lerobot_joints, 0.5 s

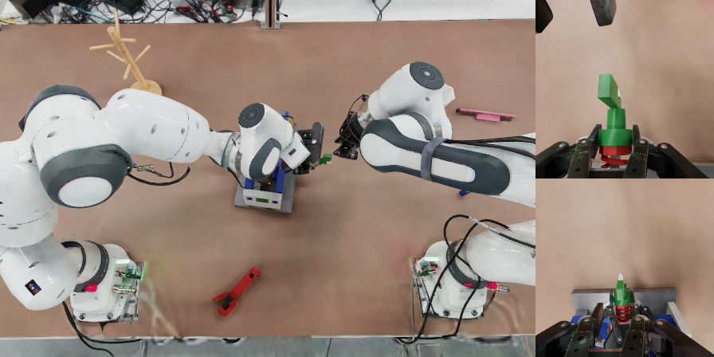R joints 10 -22 36 -151 34 142 120, 304 -178 223, 5 26 -96, -99 16 -1, 32. L joints -48 33 -18 -114 -31 174 71, 315 -118 99, 4 -52 -85, -97 17 -15, 39. Camera -86 22 1039, 34 0 -94, -1 -100 0
{"right_j1.pos": 10.0, "right_j2.pos": -22.0, "right_j3.pos": 36.5, "right_j4.pos": -150.8, "right_j5.pos": 34.4, "right_j6.pos": 142.3, "right_j7.pos": 119.8, "right_grip.pos": 38, "left_j1.pos": -48.5, "left_j2.pos": 33.2, "left_j3.pos": -17.7, "left_j4.pos": -113.6, "left_j5.pos": -31.1, "left_j6.pos": 174.0, "left_j7.pos": 71.4, "left_grip.pos": 46}

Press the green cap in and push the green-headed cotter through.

{"right_j1.pos": 9.9, "right_j2.pos": -21.5, "right_j3.pos": 36.6, "right_j4.pos": -150.6, "right_j5.pos": 34.3, "right_j6.pos": 142.9, "right_j7.pos": 119.8, "right_grip.pos": 38, "left_j1.pos": -50.1, "left_j2.pos": 33.8, "left_j3.pos": -16.3, "left_j4.pos": -112.7, "left_j5.pos": -31.1, "left_j6.pos": 173.8, "left_j7.pos": 70.2, "left_grip.pos": 0}
